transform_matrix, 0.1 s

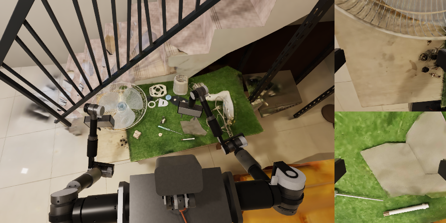R 515 -143 83, 1 3 -100, -30 -95 -3, 82. L 470 407 114, 0 0 -100, -4 -100 0, 82. Camera -5 19 1209, 46 -2 -89, -8 -100 -2
right matrix: 0.952 -0.304 0.010 0.515 -0.305 -0.952 0.028 -0.143 0.001 -0.030 -1.000 0.083; gripper: 0.082
left matrix: 0.999 -0.036 0.003 0.470 -0.036 -0.999 -0.003 0.407 0.003 0.003 -1.000 0.114; gripper: 0.082

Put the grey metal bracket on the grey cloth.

right matrix: 0.927 -0.369 0.065 0.525 -0.369 -0.929 -0.011 -0.062 0.065 -0.014 -0.998 0.087
left matrix: 0.999 -0.037 0.002 0.469 -0.037 -0.999 -0.001 0.409 0.002 0.001 -1.000 0.113
